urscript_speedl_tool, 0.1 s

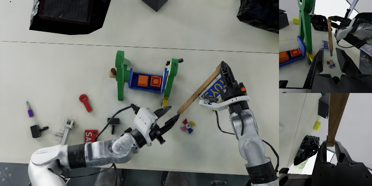R 229 672 238, -19 10 98, -45 -89 1, 18. L 90 709 119, 80 15 58, 60 -32 -73, 29. Camera 834, 0 97 24, 100 0 0

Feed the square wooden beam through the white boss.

speedl(in_tool([-0.003, -0.002, -0.007, 0.00, 0.00, 0.00]), a=5) # right
rq_move(255) # right
speedl(in_tool([-0.001, -0.004, -0.002, 0.00, 0.00, 0.00]), a=5) # left
rq_move(169) # left
